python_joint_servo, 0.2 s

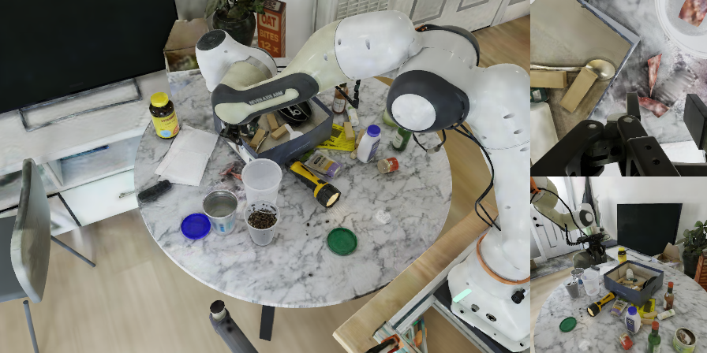R joints 19 39 1 -83 -12 119 -3, 672 201 214, -1 -18 -98, -47 87 -15, 38. Camera -15 657 1091, 48 -38 -79, -62 -79 0
arm.servo_j([0.327, 0.681, 0.019, -1.454, -0.206, 2.081, -0.044])
arm.gripper.move(0.038)

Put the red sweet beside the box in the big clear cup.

arm.servo_j([0.347, 0.922, 0.018, -1.143, -0.244, 1.930, -0.119])
